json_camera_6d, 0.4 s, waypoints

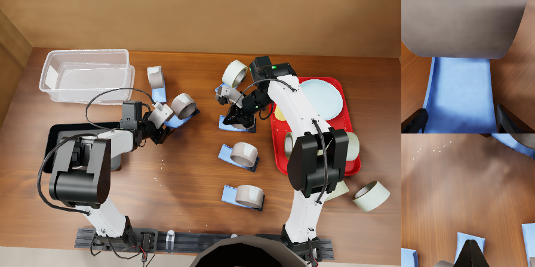R 83 -38 825, -61 44 66, 19 -73 66, 0. L -119 -32 949, 55 -18 82, 68 66 -31, 54. Camera 908, 0 -39 -92
{"right": {"position": [0.083, -0.038, 0.825], "rotation": [-0.770, -0.526, -0.362, 0.189, -0.729, 0.658], "gripper": 0.000}, "left": {"position": [-0.119, -0.032, 0.949], "rotation": [0.486, -0.724, -0.490, 0.681, 0.665, -0.307], "gripper": 0.054}}

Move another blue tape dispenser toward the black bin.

{"right": {"position": [0.082, -0.037, 0.825], "rotation": [-0.769, -0.526, -0.362, 0.189, -0.729, 0.658], "gripper": 0.000}, "left": {"position": [-0.139, 0.026, 0.930], "rotation": [0.618, -0.442, -0.650, 0.238, 0.893, -0.382], "gripper": 0.013}}
